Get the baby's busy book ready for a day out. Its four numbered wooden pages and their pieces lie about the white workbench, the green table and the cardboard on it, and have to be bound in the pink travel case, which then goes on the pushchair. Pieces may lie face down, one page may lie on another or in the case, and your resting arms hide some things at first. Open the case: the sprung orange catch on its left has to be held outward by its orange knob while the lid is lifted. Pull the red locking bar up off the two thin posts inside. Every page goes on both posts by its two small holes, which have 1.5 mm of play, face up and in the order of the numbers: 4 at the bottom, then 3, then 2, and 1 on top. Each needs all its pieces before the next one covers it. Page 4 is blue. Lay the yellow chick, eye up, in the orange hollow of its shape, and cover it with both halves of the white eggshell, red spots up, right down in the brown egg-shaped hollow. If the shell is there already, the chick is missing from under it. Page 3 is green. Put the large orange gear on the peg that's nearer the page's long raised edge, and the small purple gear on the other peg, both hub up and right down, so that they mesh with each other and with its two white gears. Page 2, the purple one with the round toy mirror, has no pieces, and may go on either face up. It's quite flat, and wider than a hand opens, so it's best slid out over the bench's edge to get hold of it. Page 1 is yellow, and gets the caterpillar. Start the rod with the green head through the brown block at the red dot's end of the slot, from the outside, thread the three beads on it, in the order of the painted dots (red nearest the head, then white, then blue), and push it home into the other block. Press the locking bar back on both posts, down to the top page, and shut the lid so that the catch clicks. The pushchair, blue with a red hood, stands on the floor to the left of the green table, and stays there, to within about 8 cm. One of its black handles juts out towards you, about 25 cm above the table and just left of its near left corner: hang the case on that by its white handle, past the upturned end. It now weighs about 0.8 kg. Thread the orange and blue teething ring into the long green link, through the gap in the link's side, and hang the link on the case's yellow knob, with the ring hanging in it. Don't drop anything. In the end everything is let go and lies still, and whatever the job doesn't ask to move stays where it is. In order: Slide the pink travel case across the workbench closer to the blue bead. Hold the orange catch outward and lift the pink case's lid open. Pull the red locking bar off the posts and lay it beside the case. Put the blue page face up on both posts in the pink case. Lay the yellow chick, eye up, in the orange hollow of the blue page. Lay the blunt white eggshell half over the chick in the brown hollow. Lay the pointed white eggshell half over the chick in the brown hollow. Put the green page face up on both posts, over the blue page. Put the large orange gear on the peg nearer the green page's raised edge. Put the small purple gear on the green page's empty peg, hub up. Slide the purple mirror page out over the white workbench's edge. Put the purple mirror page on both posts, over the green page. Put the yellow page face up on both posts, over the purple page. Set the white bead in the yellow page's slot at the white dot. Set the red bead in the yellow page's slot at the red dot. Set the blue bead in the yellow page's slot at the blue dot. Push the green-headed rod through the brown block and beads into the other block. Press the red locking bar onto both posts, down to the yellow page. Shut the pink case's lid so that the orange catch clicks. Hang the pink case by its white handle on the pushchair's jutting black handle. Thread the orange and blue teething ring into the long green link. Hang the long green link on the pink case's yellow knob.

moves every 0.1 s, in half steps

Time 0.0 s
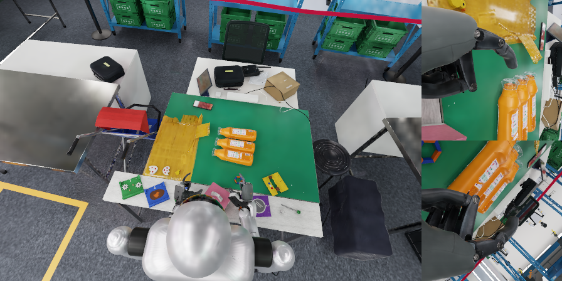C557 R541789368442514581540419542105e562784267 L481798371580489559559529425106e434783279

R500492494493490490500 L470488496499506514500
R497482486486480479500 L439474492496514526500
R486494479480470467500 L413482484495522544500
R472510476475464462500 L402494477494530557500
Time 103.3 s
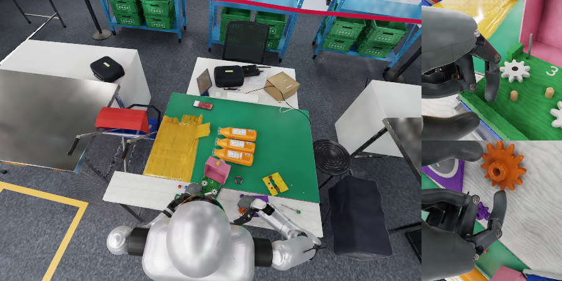C557 R556830339498600502418497557035e613764281 L491825362541589518457537418017e423784289

R498514498
R498510498498500500490
R498508498498500500490
R498506498500500500490
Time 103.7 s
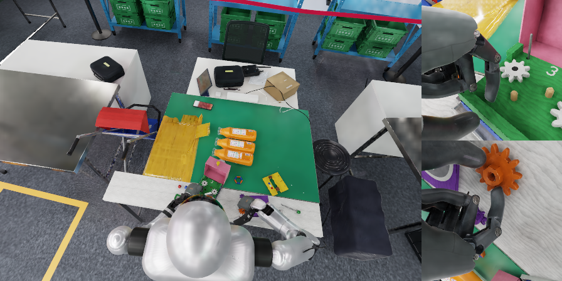C557 R556832339498600501418498557022e612765281 L491825362541589518457537418017e423784289

R498504500500498500493
R498504500500500500483
R498504500500500500485
R500504498500500500487
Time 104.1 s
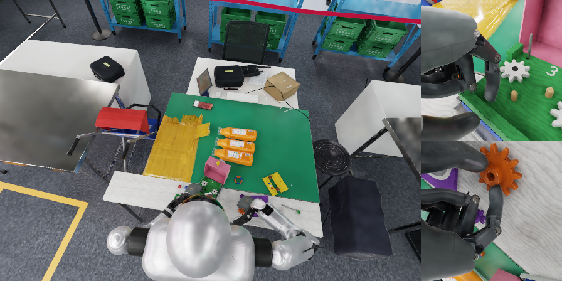C557 R556832339498600502418497556016e612765281 L491825362541589518457537418017e423784289

R500504498500500500487
R500504498500500498487
R502504498
R502496498
R502490498
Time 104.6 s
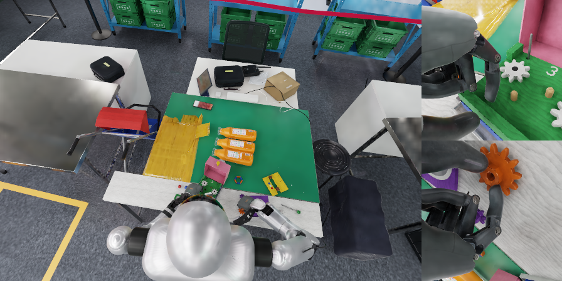C557 R556832339498600502417498556016e612765281 L491825362541589518457537418017e423784289

R500474498
R500464500
R502476502
R504492502
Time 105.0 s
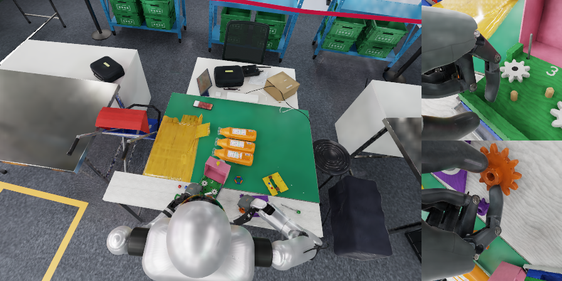C557 R556827338498600502417498556016e614764281 L491825362541589518457537418017e423784289

hold
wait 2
R460484523500498500490 L500472500
R419470544500496500490 L500446500
R390458558502492504490 L483448491494496476500
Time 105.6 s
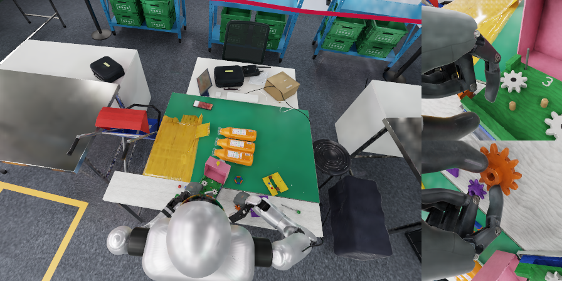C557 R549825342500600501417500556016e610766285 L491820363541589518456537418017e422784289

R390460558502492504490 L463462483487490457500
R390466558502494504490 L444478478482486449500
R388472556500492502490 L444482474482486441500
R388480556500492502490 L440488474480484441500
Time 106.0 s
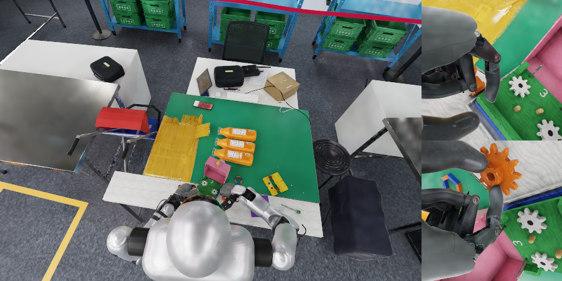C557 R526819355499600500414499551016e592769301 L481811358575565513481539410017e415785278

R386484558502492504490 L442490474480484441500
R386494556502492502490 L442488474480486441500
R386496556502492502490 L442490472478486443500
R405510543502494502490 L442490472480486443500
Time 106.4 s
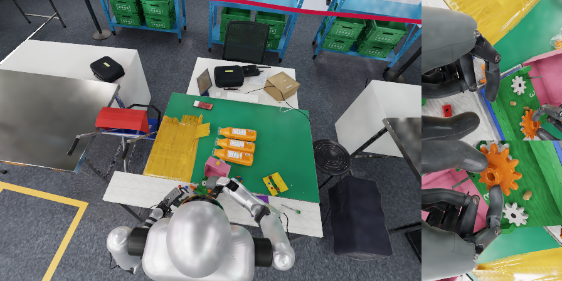C557 R505819366498600501412498548016e572767313 L470807353595527514506528404017e412783269

R424522534502494502490 L444490472480486441500
R459516515 L467500484488490467500
R482500503 L490506495496496494500
R496500500
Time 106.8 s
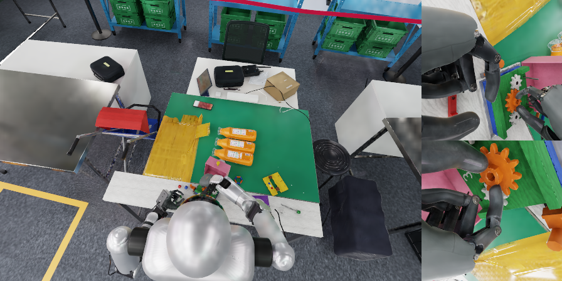C557 R498822369498600501411498546016e562764316 L465806350598509517515519403017e412783264

hold
hold
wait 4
R498500500502496502490
R494500500504494506490
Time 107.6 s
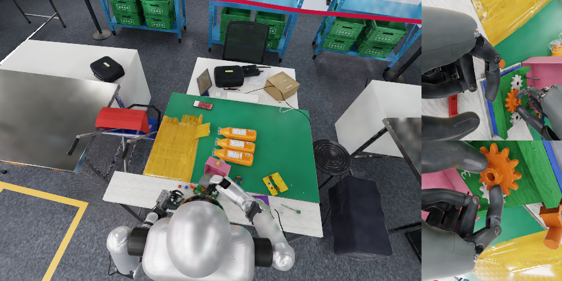C557 R497822369496600503410496544016e562764316 L465806350598509518516519403017e412783264

hold
hold
R504504498
R502504498
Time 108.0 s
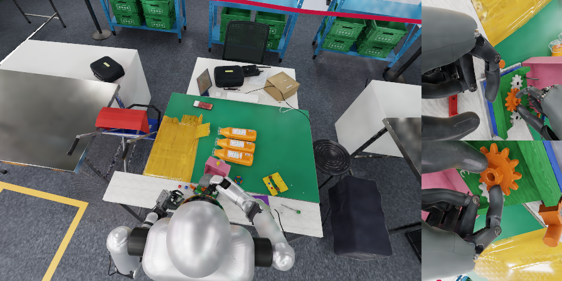C557 R497822370495600503410494544016e562764316 L465806350598509518516519403017e412783264

hold
hold
R500504500
R500508500
R500510500
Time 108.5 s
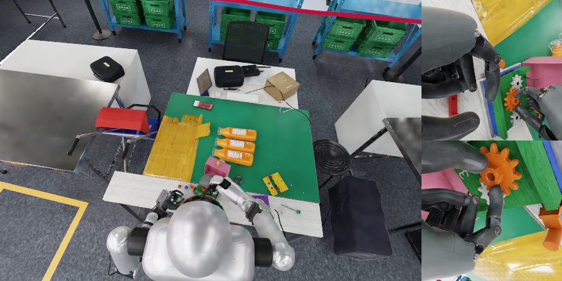C557 R497823370495600503410494543016e562765316 L465806350598509518516519403017e412783264

R498506498
R498506498
R498508500
R498510500
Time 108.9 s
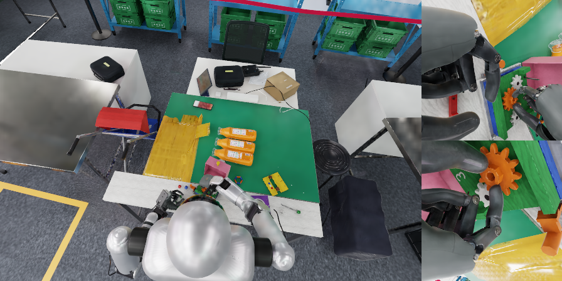C557 R497825370495600503410494543016e561765316 L465806350598509518516519403017e412783264

R498506500
hold
hold
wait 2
R500500498500500500514
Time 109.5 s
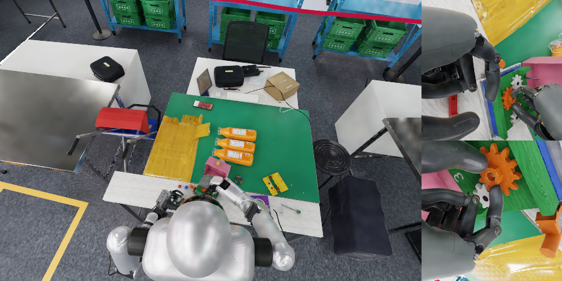C557 R497825370495600503410494543016e561765316 L465806350598509518516519403017e412783264

R500498500500500500512
R500496500500500500510
hold
R502474502
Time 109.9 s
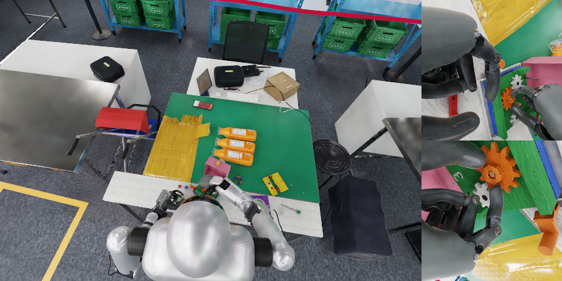C557 R497824369495600503410495543022e561765316 L465806350598509518516519403017e412783264

R502452502
R502464504
R504490504
hold
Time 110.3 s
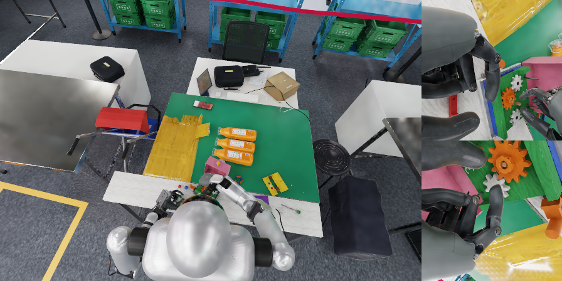C557 R497819369495600503410494543022e564764316 L465806350598509518516519403017e412783264

hold
hold
R518476499
R534450496
R576454492502502498509
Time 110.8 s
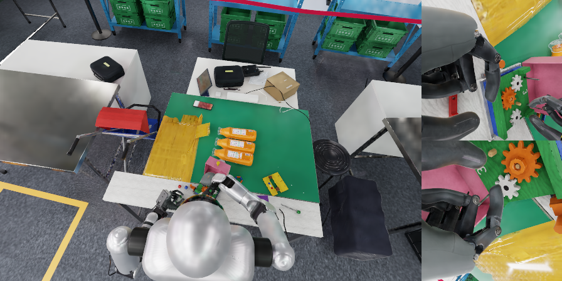C557 R500814368495600503410495543022e569764316 L465806350598509518516519403017e412783264

R609466486500504498509
R631484482498506496510
R631492480500504496507
R629510479498504496506
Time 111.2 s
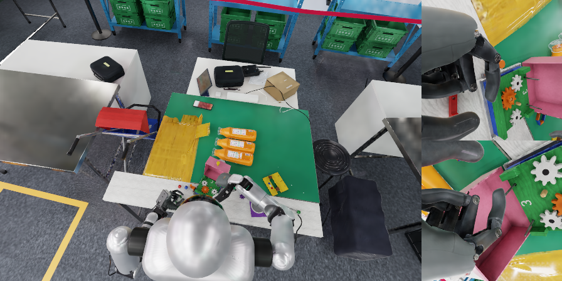C557 R525808365496600503411496545033e591764309 L465806350598509518516519403017e412783264

R627524481498504498505
R623540481
R621552479498504496500
R619560477498506496500
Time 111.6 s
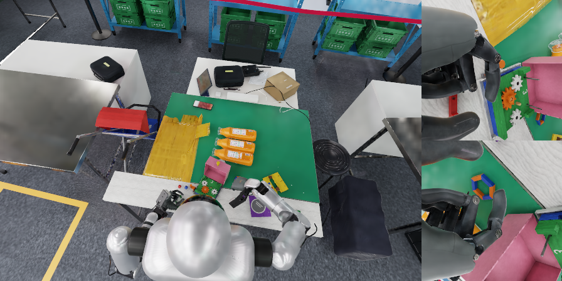C557 R549816361496600503412496546035e605761301 L465806350598509518516519403017e412783264

R617562477498506496500
R571538485
R524514494
hold
